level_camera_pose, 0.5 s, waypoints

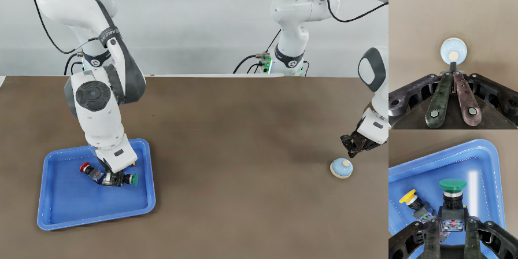R -211 798 408, -4 100 -2, -11 -2 -99, 34. L 484 781 485, -1 100 1, -100 -1 -7, 0. Camera 874, 1 81 59, 100 -1 0
R447700352496600498489498401034 L621695371499600501400499493000

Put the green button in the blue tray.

R445709349500600501478501402000
